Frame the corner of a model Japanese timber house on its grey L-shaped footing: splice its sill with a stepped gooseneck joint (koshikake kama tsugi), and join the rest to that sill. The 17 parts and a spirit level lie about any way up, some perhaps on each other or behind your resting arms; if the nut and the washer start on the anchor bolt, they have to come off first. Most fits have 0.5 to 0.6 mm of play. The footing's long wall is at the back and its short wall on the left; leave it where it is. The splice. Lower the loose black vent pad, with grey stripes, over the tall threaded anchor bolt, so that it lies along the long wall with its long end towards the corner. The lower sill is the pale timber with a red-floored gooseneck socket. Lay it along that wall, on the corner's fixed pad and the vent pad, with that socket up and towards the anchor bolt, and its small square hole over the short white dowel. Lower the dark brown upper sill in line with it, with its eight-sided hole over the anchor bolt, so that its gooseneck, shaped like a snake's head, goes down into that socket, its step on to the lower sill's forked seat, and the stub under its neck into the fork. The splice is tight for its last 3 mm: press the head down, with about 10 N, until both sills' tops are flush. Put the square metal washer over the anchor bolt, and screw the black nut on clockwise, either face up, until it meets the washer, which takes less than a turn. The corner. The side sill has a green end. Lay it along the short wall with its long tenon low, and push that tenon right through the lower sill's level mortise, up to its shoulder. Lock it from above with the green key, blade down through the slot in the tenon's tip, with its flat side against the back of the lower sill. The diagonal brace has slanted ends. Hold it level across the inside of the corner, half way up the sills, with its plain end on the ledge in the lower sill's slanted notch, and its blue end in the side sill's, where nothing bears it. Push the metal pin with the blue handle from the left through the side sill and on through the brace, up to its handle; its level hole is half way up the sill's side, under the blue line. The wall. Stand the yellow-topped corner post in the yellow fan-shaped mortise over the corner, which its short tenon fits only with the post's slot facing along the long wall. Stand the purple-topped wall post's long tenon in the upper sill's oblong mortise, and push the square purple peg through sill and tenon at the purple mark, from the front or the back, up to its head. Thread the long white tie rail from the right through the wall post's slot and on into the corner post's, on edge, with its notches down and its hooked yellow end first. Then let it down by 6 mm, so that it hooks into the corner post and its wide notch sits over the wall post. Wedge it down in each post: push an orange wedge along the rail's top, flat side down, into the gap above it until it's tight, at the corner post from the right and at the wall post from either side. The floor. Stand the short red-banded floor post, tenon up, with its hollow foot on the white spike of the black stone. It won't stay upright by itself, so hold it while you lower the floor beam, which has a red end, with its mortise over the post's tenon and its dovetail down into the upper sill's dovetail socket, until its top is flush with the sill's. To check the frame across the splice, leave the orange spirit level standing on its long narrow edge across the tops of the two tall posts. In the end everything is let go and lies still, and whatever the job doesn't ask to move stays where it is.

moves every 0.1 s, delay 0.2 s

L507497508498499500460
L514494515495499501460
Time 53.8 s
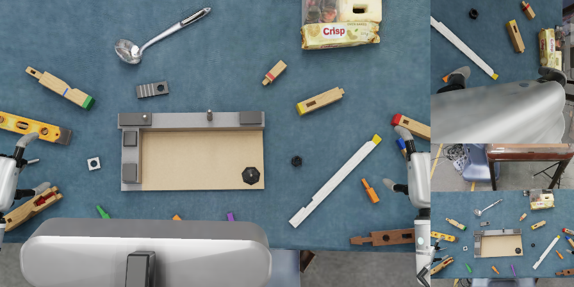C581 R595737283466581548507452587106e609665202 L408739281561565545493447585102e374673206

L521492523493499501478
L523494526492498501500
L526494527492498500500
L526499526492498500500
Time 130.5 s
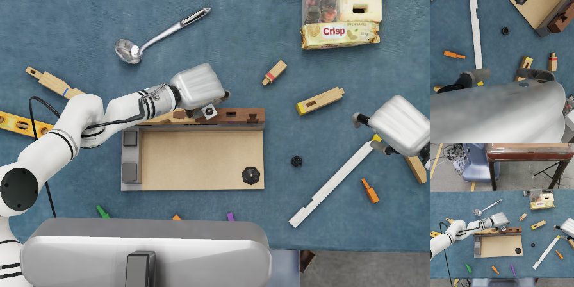C581 R579729293472596498433482572041e594645238 L497749312519594472585498552027e428656261

L499503501
L499503500
L498503500
L498503501
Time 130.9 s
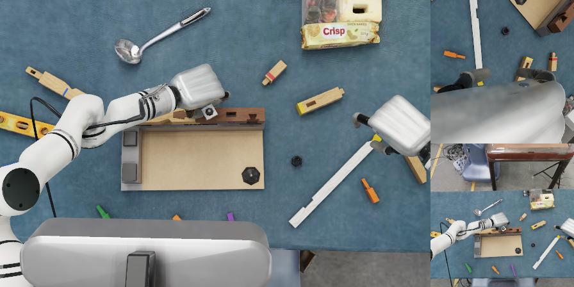C581 R579729293472596498433482572041e594645238 L497750312519594472585498552027e428656261

L499503501
L499504500
L499505500
L499505500
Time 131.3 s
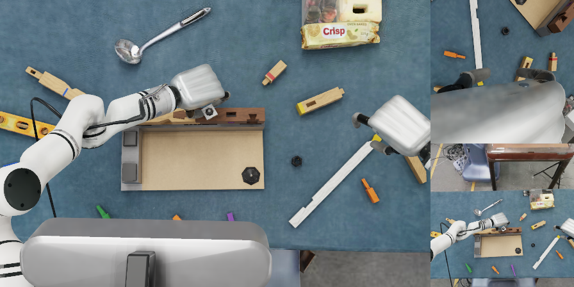C581 R579729293472596498433482572041e594645238 L497750312520594472585498552027e428657261

L499506500
L499507500
L500508500
L499506500
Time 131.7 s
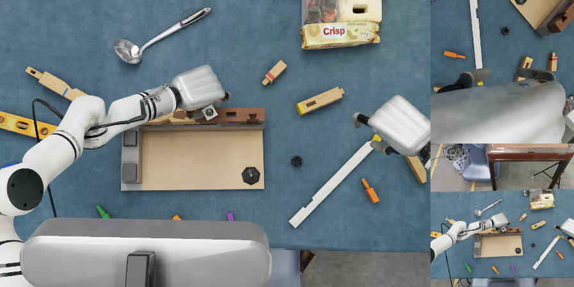C581 R579729293472596498433482572041e594645238 L497752313520594472585498553027e429659261

L499505500
L500505500
L500505500
L500504500
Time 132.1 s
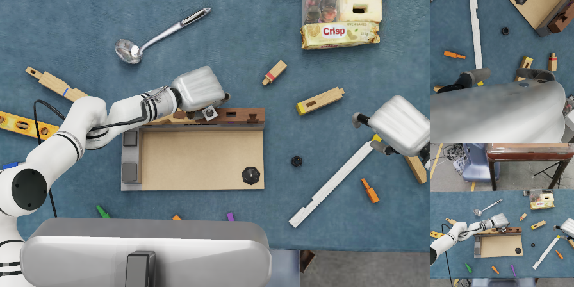C581 R579729293472596498433482572041e594645238 L497754313519594472585498552027e429660261

hold
hold
L500500500
hold
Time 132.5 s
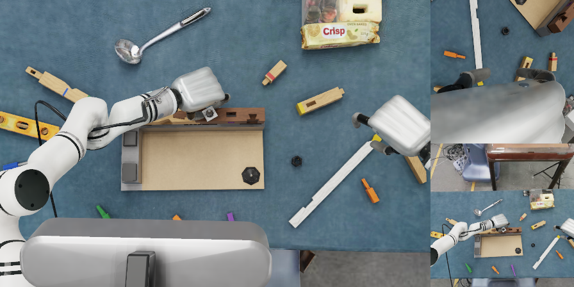C581 R579729293472596498433482572041e594645238 L497755313519594472585498552027e429662261

L499500500
L498499499
hold
L499499500500500500514
L499500500500500500506
L499500500500500500505
hold
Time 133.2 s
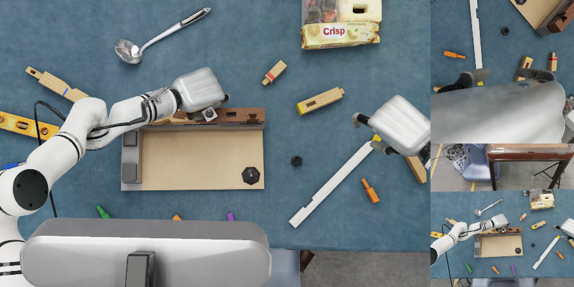C581 R579729293472596498433482572041e594645238 L497755312519594472585498552027e429661261

hold
hold
L499499501500500500515
L499498501500500500515
L499499501500500500510
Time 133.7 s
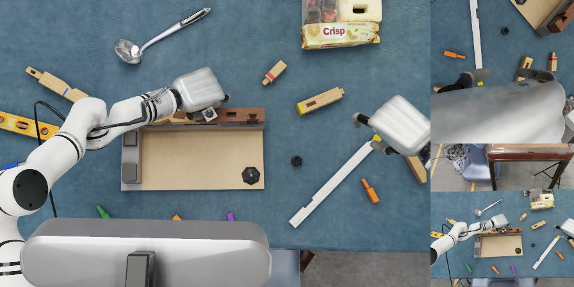C581 R579729293472596498433482572042e594645238 L497755312519594472585498552029e429661261

L500499501500500500505
hold
hold
hold
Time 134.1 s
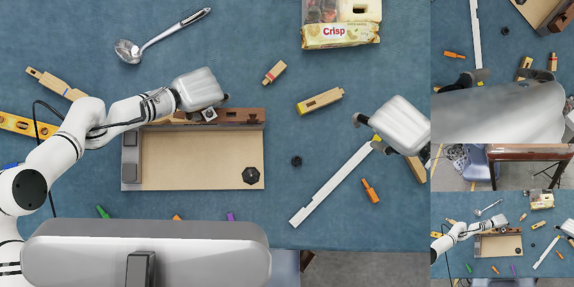C581 R579729293472596498433482572042e594645238 L497754312519594472585498552037e429661261

R498498499499504499500 L500498500
R495497499499508498500 L500495500
R492493499498515497500 L499485502
R490493497497519497500 L499476504
R487496496497521498500 L487473502501498500500
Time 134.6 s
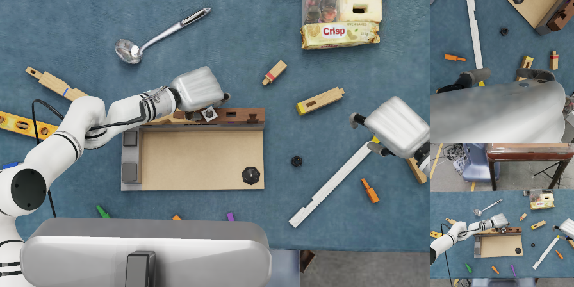C581 R577729293474597499439484577042e593640238 L497753312519594471585498552037e428659261

R487500497497521498500 L477475498
R491500497498512500500 L482486499
R492501498498509500500 L479493498502497500500
R495504500499512498500 L470496491502497499500
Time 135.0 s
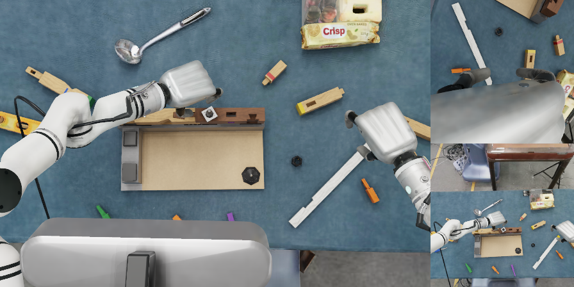C581 R572729292479598502460490591042e589629236 L492743313520594473585498553037e423650259

R490506499498514499500 L462495492500494499500
R489509497498514499500 L464494494501495499500
R486511496498513500500 L465494492502496499500
R487511497498513500500 L464494492502496499500
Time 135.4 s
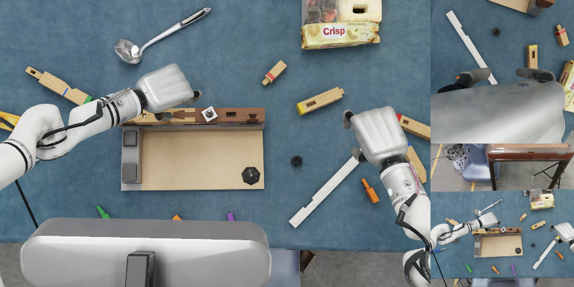C581 R570732291484599504478493597042e586630239 L478741309521595477582496557037e410647255

R487512497498513499500 L465494492501496498500
R487513497498513499500 L465494493501496498500
R487514497498513499500 L464495492502496499500
R488514497498513499500 L463495491502496500500
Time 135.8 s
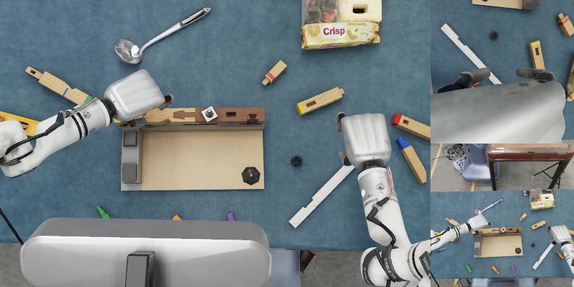C581 R567736290486599504494495600042e582635245 L466739307523595480580493560037e401645250

R487515497498512499500 L464495492502496499500
R488516497498512498500 L464495492502496499500
R488516498498513498500 L463496491502496500500
R488517498498513498500 L463495492502497500500
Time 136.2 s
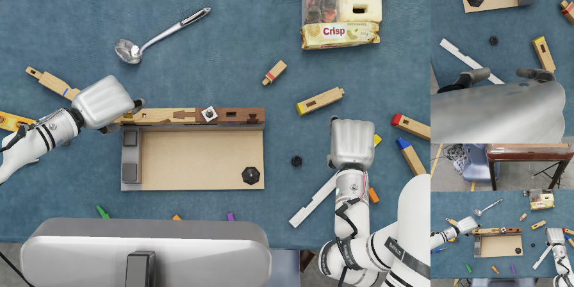C581 R563741289490599504513497599042e574644253 L451737303525596484576490564037e393642243

R488517498498512498500 L463495492502497500500
R489520498498513498500 L462495492502496500500
R490522499499513498500 L463495492502496499500
R489524498499513498500 L463495492502496499500
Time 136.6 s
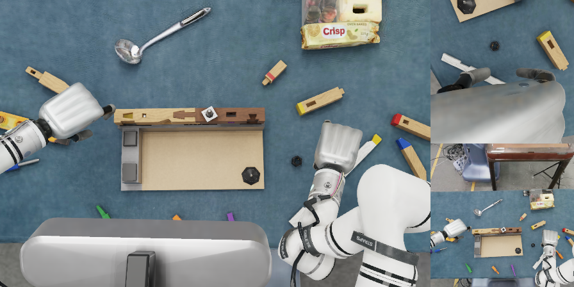C581 R559748288494600503531499595042e564654258 L437735300526596488573488567037e387640236

R489526498498513498500 L462496492503497500500
R489528498498513498500 L462496492503497500500
R490530498499513498500 L463495492502496500500
R493518498499508499500 L478497495
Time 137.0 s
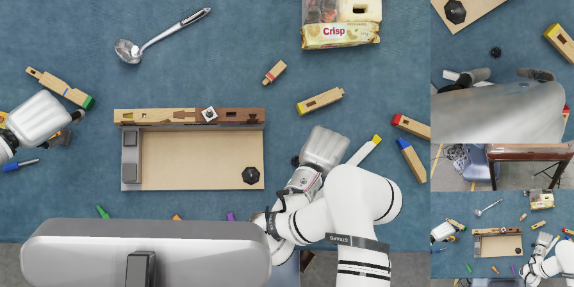C581 R555759288498600501550500586042e555666259 L421732296528596494570485570037e383639230

R496509498499504500500 L479497495501498500500
R498506500500503500500 L476496494501498499500
R497508498499503500500 L471498494501497500500
R497507498 L478498495502498500500
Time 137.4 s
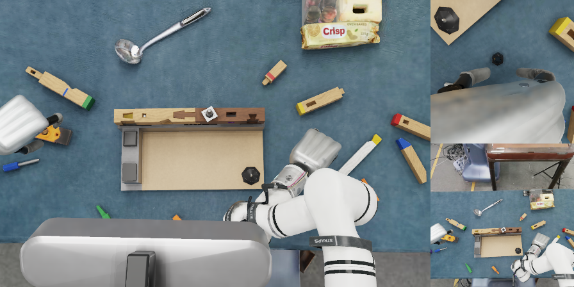C581 R554764287499600501557500582042e550672259 L412731294528596496568483572037e381639227

R497505499500502500500 L485498496
R498504499 L488499496500499500500
R498503499 L490500497
R499502499499501500500 L490500497500498500500
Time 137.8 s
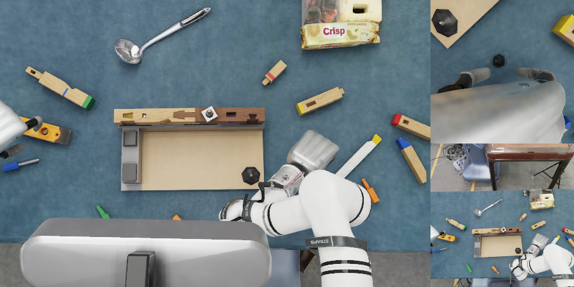C581 R553767287499600501560500580042e549674258 L404730292528596498566482573037e379640224

R499502499 L492500497
R498503500 L492500498
R498503499500501500500 L491499499501499500500
R498503499 L494500498
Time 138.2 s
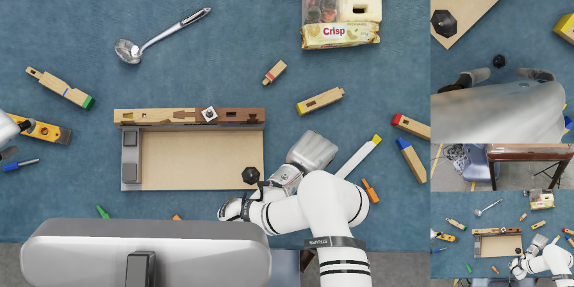C581 R553767287499600500561500580042e548675258 L400729291528596499565482574037e379640224

R498502499 L497501498
R499502499500501499500
R499502499
hold
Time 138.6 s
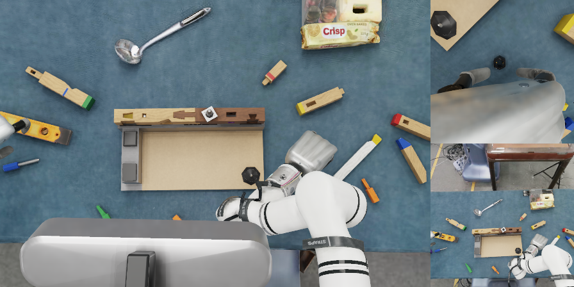C581 R552768287500600500561500579042e547676258 L399729291528596500564481574037e378641223

hold
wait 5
R500509500
R499516500
R499518500
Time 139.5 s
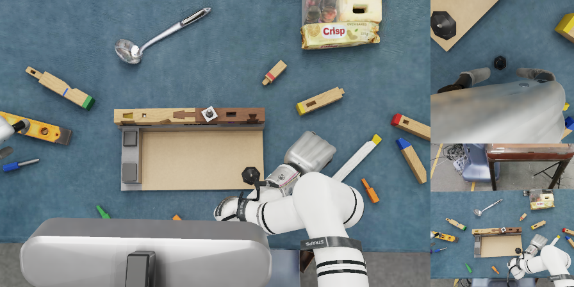C581 R552769287500600500562500578042e546678257 L399729291528596500564481574037e378641223

R500514500
R501511500
R501510500
R501509500
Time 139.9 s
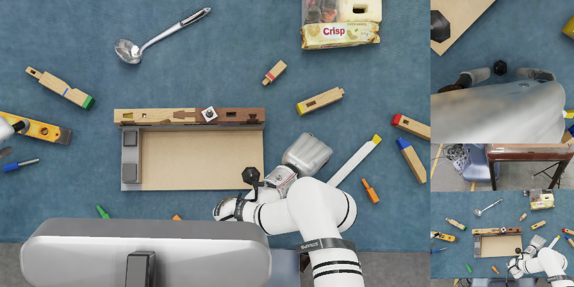C581 R552775287500600500562500578042e545681256 L399729291528596500564481574037e378641223

R500508500
R500508500
R500506501500500501484
R501505500500500501484
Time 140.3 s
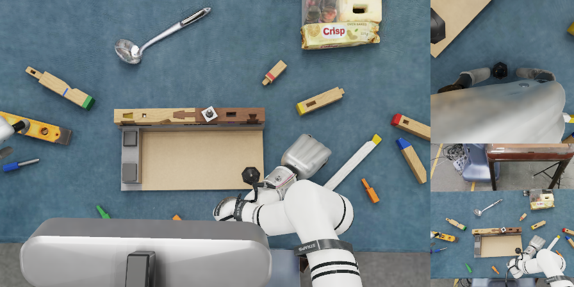C581 R552778287500600500562500578042e545684255 L399729291528596500564481574037e378641223

R501503501500500500485
R500502500500499500494
R500501500500499500477
R500501500500500500480
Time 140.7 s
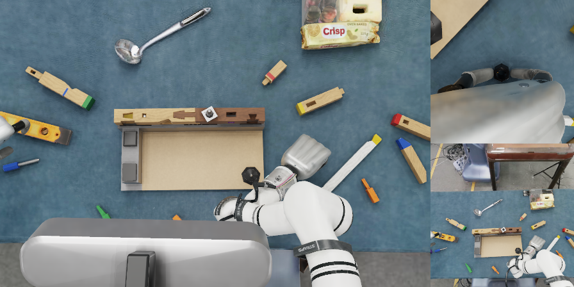C581 R552779287500600500562500578025e545685254 L399729291528596500564481574037e378641223

R500501500500500500481
R500501500500500500481
R500501500500500500481
hold
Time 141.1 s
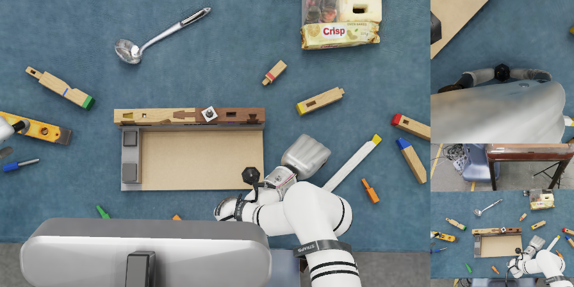C581 R552780287500600500562500578024e545685254 L399729291528596500564481574037e378641223

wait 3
R499494499
R499488499
R500477503500498500490
R500469507501497500490
R494471509501492500490
R489477510501486500490
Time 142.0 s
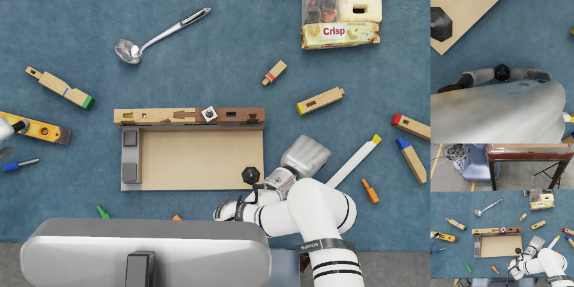C581 R551775286500600499560501580024e546681256 L399729291528596500564481574037e378641223

R486482512501482500490
R486484513501481499490
R484485513501481500490
R484485512501480500490
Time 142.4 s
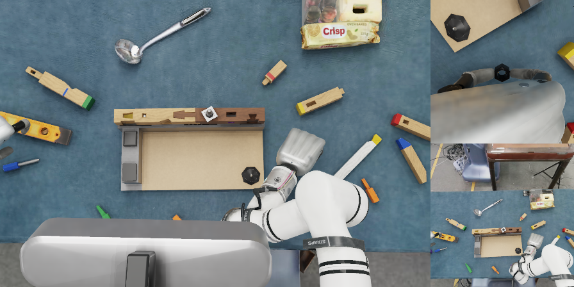C581 R546767288499600499542502591024e548674258 L399729291528596500564481574037e378641223

R484485512501480500490
R484485512501480500490
R484484513502481500490
R485484513502481499490
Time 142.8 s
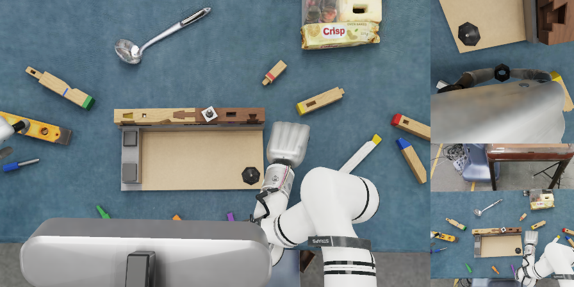C581 R538762292499600498515502599024e549667260 L399729291528596500564481574037e378641223

R484485512501480499490
R484485512501480500490
R484484513501481500490
R485484513501481500490
